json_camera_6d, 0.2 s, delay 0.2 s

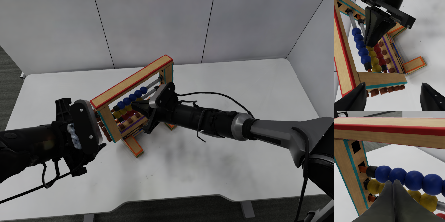R -85 -15 593, -90 -22 38, 41 -72 56, 0. L -153 44 459, 34 -5 94, 24 97 -4, 55. Camera 704, -1 -54 -84
{"right": {"position": [-0.085, -0.015, 0.593], "rotation": [-0.155, -0.658, -0.737, 0.410, -0.721, 0.558], "gripper": 0.000}, "left": {"position": [-0.153, 0.044, 0.459], "rotation": [0.909, -0.236, -0.343, 0.238, 0.971, -0.038], "gripper": 0.055}}

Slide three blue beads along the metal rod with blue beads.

{"right": {"position": [-0.084, -0.017, 0.596], "rotation": [-0.157, -0.662, -0.733, 0.415, -0.717, 0.560], "gripper": 0.000}, "left": {"position": [-0.153, 0.046, 0.460], "rotation": [0.910, -0.229, -0.346, 0.234, 0.972, -0.028], "gripper": 0.055}}
